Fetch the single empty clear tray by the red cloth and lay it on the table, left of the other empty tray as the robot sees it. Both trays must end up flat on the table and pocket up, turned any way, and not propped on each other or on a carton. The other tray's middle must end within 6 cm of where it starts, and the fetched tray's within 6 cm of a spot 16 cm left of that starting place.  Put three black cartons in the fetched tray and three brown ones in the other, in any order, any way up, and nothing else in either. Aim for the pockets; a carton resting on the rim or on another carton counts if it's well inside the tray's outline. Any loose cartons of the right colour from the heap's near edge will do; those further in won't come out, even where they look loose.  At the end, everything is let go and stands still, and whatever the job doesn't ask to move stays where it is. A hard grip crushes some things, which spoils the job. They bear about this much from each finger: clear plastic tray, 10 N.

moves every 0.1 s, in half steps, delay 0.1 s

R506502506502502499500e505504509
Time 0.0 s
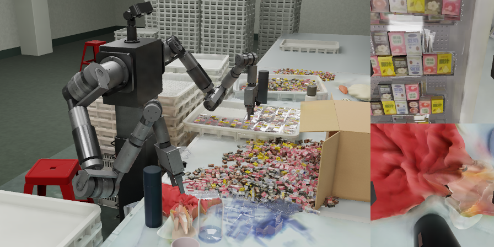C520 R495687591526596490535481408080e435678581 L587685780500600497467497406080e548664823

R530508525505506496500e525514534 L503500503
R554514550511514494500e543526567 L503500503
R570518577515518495500e561530597
R576518598518518496500e567530620
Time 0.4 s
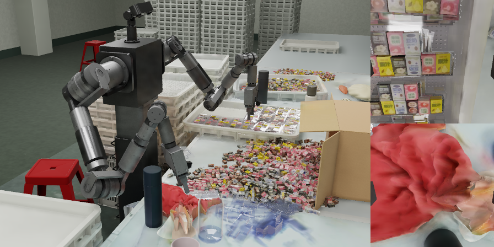C520 R504689599528596493524486404080e441681592 L587685780500600497467497406080e547664823

R574518609518518498500e565522634
R566514612519518500500e557514635
R553510606515516501500e546506626
R539504590511510502500e532498601
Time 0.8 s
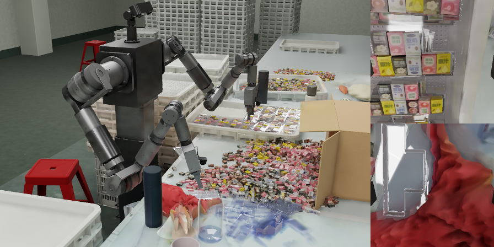C520 R517693618528596499508497400080e451685614 L587685780500600497467497406080e547664823

R522500562507504502500e521496563
R510498528e508498527
R505498509
R505500502
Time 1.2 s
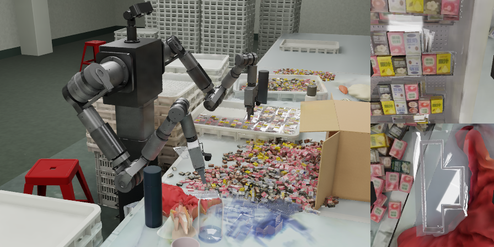C520 R519693626527596502506500400080e454685625 L587685781501600497467498406080e547664823

R504500501
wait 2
R496512506501498485460
R488526513502498471460
R474542516503498467462
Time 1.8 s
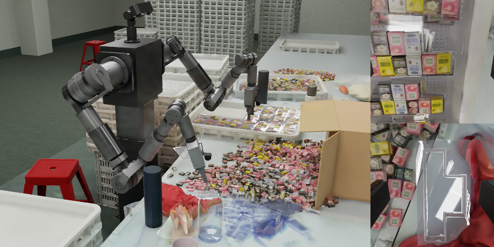C520 R520695627538592503508500400045e444689627 L587685781501600497467498406080e547664823

R469546515504498464478
R466550512504498471491
R468554512504498475500
R477552508503498484500
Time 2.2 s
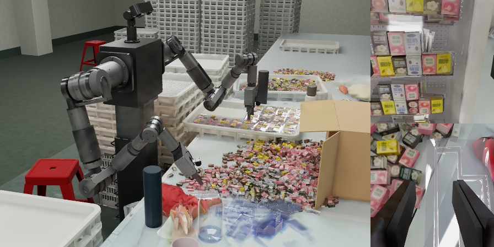C520 R517702630561579506510500400024e416696632 L587685781501600497467498406080e547664823

R481550505501500496500
R492536503
R496528501e478498493
R498514501e490500489
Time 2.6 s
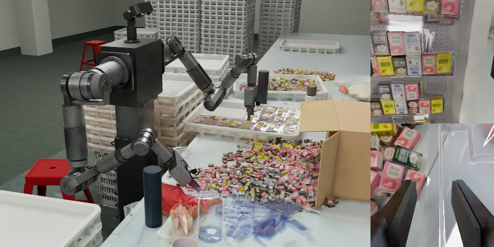C520 R515710630563577506509500400023e402696634 L587685781501600497467498406080e547664823

R498504501
R500500500
hold
hold
R502500499500500500486
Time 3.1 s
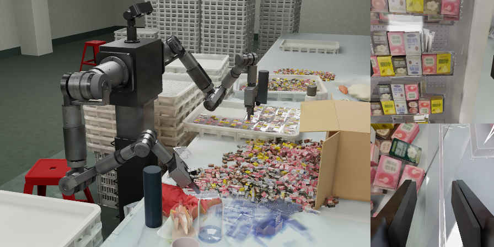C520 R515710630563577506510500400023e401696633 L587685781501600497467498406080e547664823

R500500500500500500486
R500500500500500500495
hold
hold
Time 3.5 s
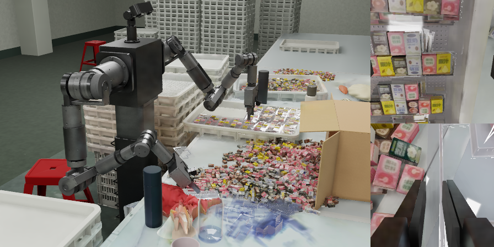C520 R515710630563578506510500400010e402696633 L587685781501600497467498406080e547664823

hold
R500484500
R500468500
R504442528502492499500
R504426558502486499500
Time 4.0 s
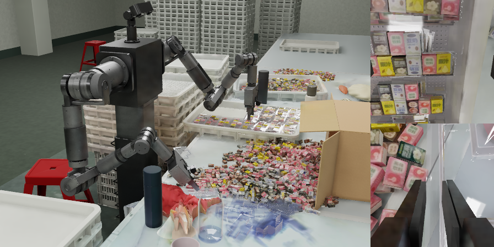C520 R514705633561579508512501401010e405696633 L587685781501600497467498406080e547664823

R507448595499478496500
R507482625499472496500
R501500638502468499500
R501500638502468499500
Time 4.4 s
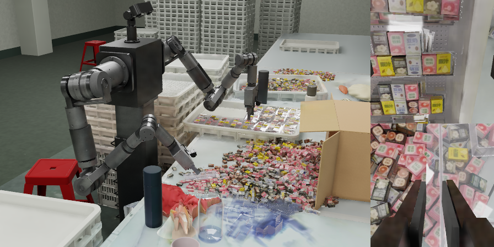C520 R514699652560578517527500404010e413696637 L587685781501600497467498406080e547664823

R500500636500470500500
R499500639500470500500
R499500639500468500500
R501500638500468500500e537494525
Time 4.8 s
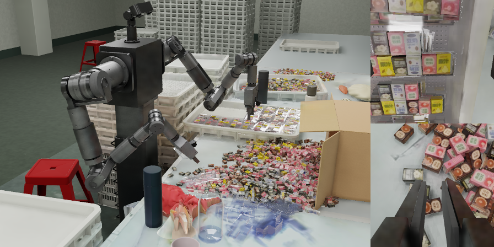C520 R514700684554578532551501414010e417695647 L587685781501600497467498406080e547664823

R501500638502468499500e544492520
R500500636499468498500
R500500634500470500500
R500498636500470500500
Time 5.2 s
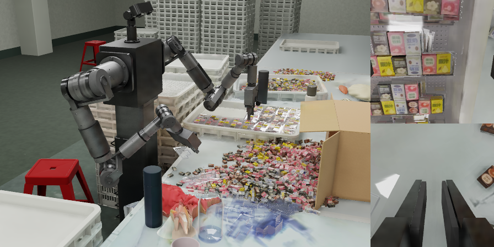C520 R514701709546578542567501425010e425693652 L587685781501600497467498406080e547664823

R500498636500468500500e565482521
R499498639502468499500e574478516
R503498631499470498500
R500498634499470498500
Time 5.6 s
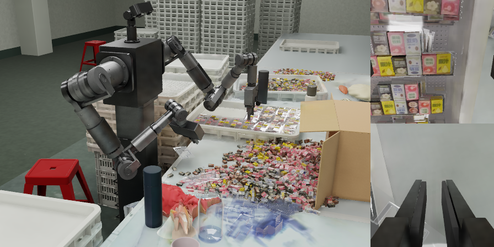C520 R514701740534578553583501444010e439688659 L587685781501600497467498406080e547664823

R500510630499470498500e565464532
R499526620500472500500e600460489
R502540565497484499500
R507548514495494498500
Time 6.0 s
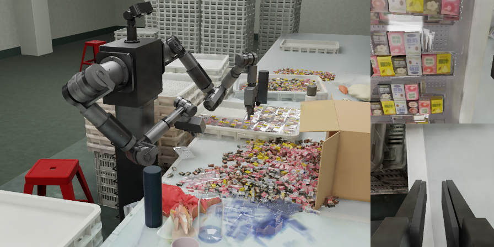C520 R514706763525577558592501460010e450683662 L587685781501600497467498406080e547664823

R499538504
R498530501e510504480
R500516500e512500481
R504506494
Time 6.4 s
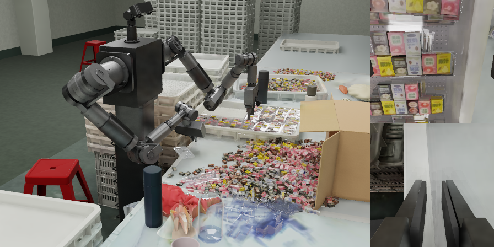C520 R514712764524578558592501461010e452682660 L587685781501600497467498406080e547664823

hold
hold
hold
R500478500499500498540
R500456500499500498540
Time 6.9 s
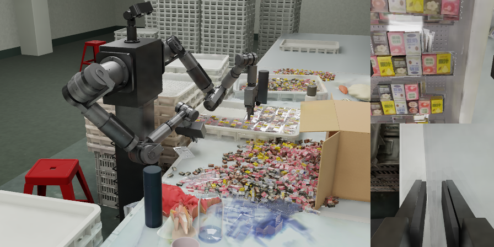C520 R514711763524578558592501461029e453682659 L587685781501600497467498406080e547664823

R502432470499508498531
R503418437499516498510
R507446402500524500500e514510440
R508480380500530500500e502522418
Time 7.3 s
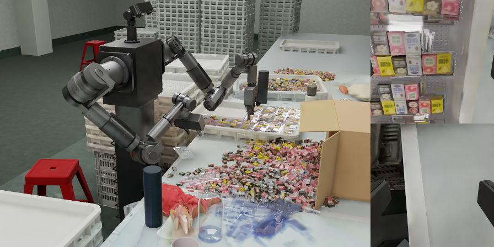C520 R513697752530578555587502451059e455683654 L587685781501600497467498406080e547664823

R510496364496532499500
R507496366496532501500
R506496368498530501500
R504498369498530501500
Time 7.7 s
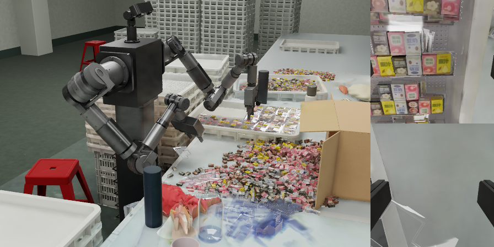C520 R515695725541579545574500432059e452687640 L587685781501600497467498406080e547664823

R505498366496532501500
R505496366497532503500
R504496369499532503500
R504496369498532501500
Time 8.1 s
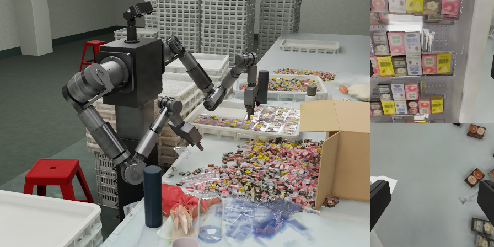C520 R516694697549581533556500417059e447690628 L587685781501600497467498406080e547664823

R503496367499532503500
R503496367499532503500
R504496369499532503500
R502496372499532503500
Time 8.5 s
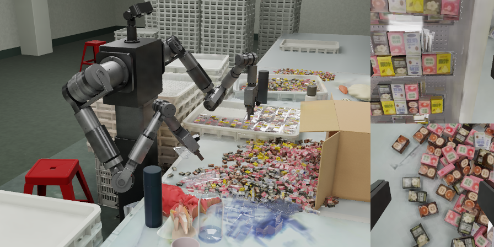C520 R516693670553582520535500406059e441691617 L587685781501600497467498406080e547664823

R503496401498524501500
R503498431498516501500
R501500468501508502500
R500500489
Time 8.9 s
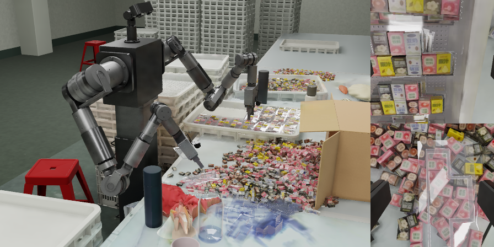C520 R517693655555583513522500403059e438690610 L587685781501600497467498406080e547664823

hold
hold
hold
R495516508499496498464
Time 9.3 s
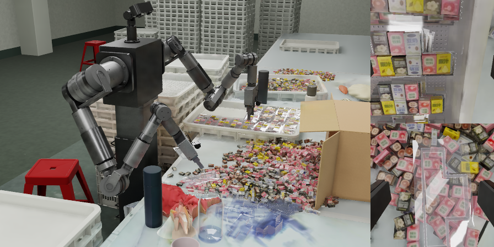C520 R517692655555583513522500403059e437691610 L587685781501600497467498406080e547664823

R490530514499494498464
R483552517498494501482
R485564516498494501495
R486552509
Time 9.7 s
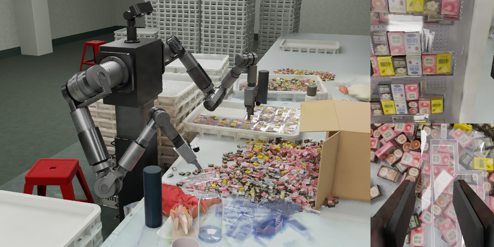C520 R516701658556581515526500404024e430692609 L587685781501600497467498406080e547664823

R492536503
R498524501
R497520499
R499512498
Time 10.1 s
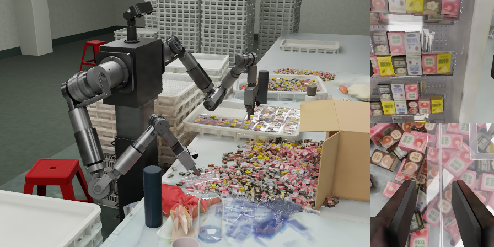C520 R515706659555582515527500404023e425693608 L587685781501600497467498406080e547664823

R500504500
hold
hold
R500500500500500500485
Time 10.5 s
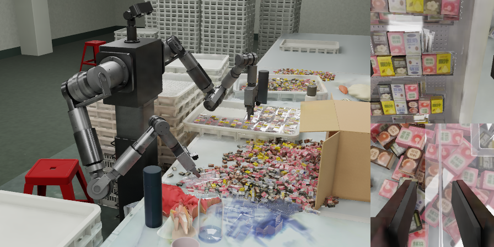C520 R515707658555582515526500404023e424693608 L587685781501600497467498406080e547664823

R500500500500500500485
R500500500500500500495
hold
hold
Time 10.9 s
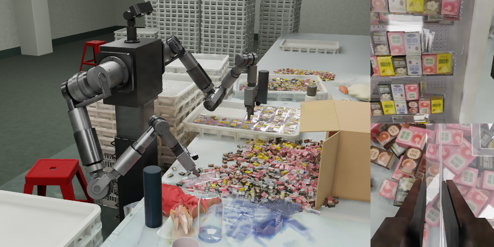C520 R515707658555582515526500404010e425693608 L587685781501600497467498406080e547664823

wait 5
R500484500
R500470500
R502456542502488499500
R503450580502480499500
R504468611502474499500
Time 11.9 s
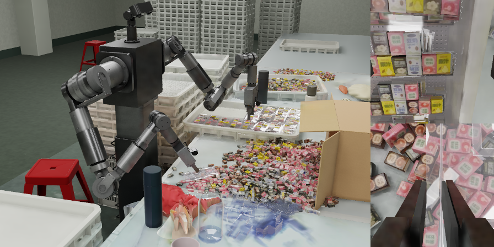C520 R514701663553583517531500405010e430693611 L587685781501600497467498406080e547664823

R503490631502468499500
R501500638502468499500
R500500636502468499500e532496576
R498500637502468499500e532492576
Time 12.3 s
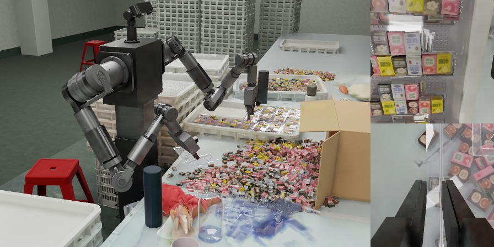C520 R515700693547583531554500416010e442691625 L587685781501600497467498406080e547664823

R497500639502468499500
R498500637500468500500
R498498637500468500500
R498498637502468499500
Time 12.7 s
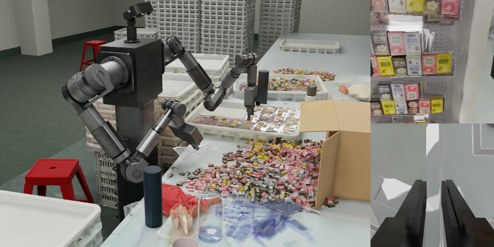C520 R515700717540582540570501429010e448689638 L587685781501600497467498406080e547664823

R498500635502468499500
R498500635500468500500
R498498635500468500500e553454564
R497512627500472500500e546456556
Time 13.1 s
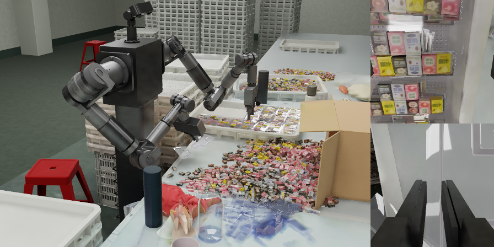C520 R514701749528582550586502450010e459681651 L587685781501600497467498406080e547664823

R498528613499474498500
R497540569500484500500
R517552507492494495500e517490494
R501538502
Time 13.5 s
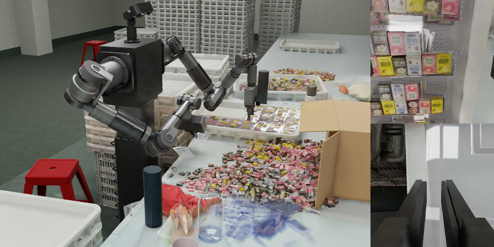C520 R514707764522582553592501460010e470673654 L587685781501600497467498406080e547664823

R497528499e464524513
R500514500e467522514
R493504505
hold
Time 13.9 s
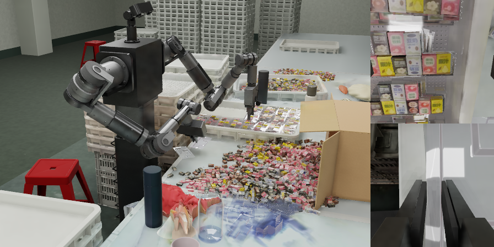C520 R514712764522582553592501461010e466675655 L587685781501600497467498406080e547664823

hold
hold
R500500500500500500523
R500498500500500500523
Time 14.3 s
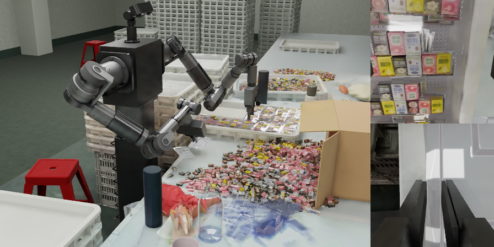C520 R514712764522582553592501461017e467675655 L587685781501600497467498406080e547664823

R501474496500500500508
R502452493499502498500e544468482
R505458443494528500500
R507474391488550502500
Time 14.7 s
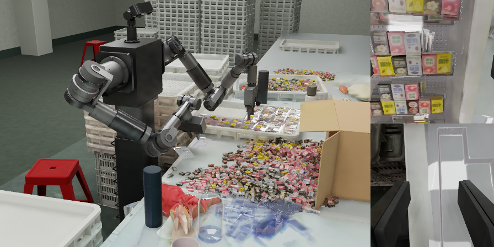C520 R514705759526583549588501452032e469674652 L587685781501600497467498406080e547664823

R501488374489558506500e458540477
R499496368490562508500e448544487
R485502371494564513500
R483502370495564510500
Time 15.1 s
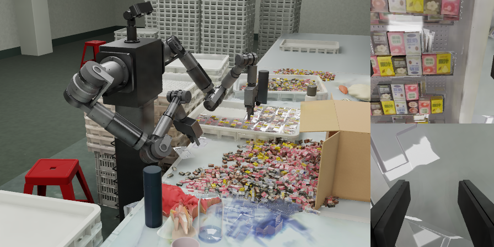C520 R514704731538589526556500417032e464679647 L587685781501600497467498406080e547664823

R475502371497566510500
R466502372497566510500
R459502375499566509500
R454502378501568508500e450528486
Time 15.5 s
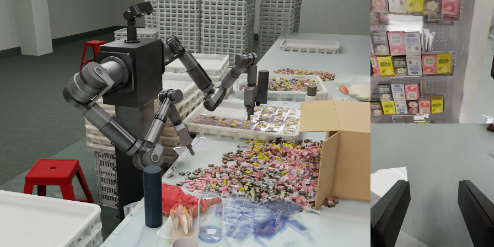C520 R507704703539592503509500400032e457684643 L587685781501600497467498406080e547664823

R448504380501568508500e448528487
R443504384503566508500
R457502411502548506500
R469504439501534504500
